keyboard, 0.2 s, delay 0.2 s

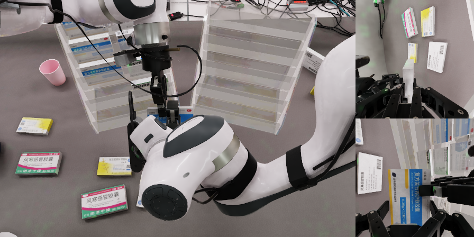R -28 601 349, 1 65 76, 0 -76 65, 88. L -62 579 373, 8 75 -65, 4 65 76, 19. Camera 799, -3 86 52, 100 4 0

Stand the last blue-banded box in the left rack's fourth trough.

R> k2 q2 l1 L> a18 f3 w17 i4 q1 j1 x1
